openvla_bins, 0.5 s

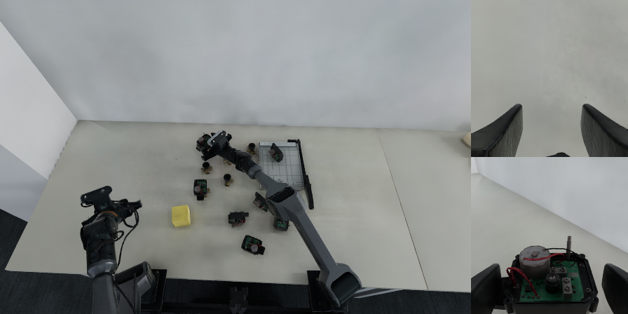R -128 -70 1123, -71 -39 58, 67 -61 41, 80. L -375 159 810, -26 -8 96, 92 -34 22, 45. Camera 937, 0 -54 -84

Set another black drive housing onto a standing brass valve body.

155 134 102 133 142 126 203 128 128 128 128 128 128 117
